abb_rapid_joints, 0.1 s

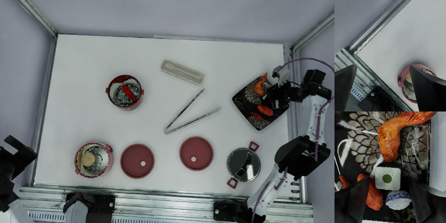R joints -23 146 128 -64 -32 -54, 491 -442 36, 33 43 -84, 58 -79 -19, 66. L joints 46 61 72 -62 0 0, 170 488 256, 44 46 -77, 72 -69 0, 89. Camera 197 -1 1009, 21 1 -98, 6 -100 0
T_ROB_R: MoveAbsJ [-23.3,145.6,127.9,-64.4,-31.6,-53.6], vmax, fine, tool0;
T_ROB_R: g_MoveTo 66.3;
T_ROB_L: MoveAbsJ [45.9,60.9,72.0,-62.1,-0.1,-0.1], vmax, fine, tool0;
T_ROB_L: g_MoveTo 89.4;

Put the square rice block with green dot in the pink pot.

T_ROB_R: MoveAbsJ [-23.2,145.8,127.8,-64.3,-31.9,-53.8], vmax, fine, tool0;
T_ROB_R: g_MoveTo 67.2;
T_ROB_L: g_MoveTo 90.4;
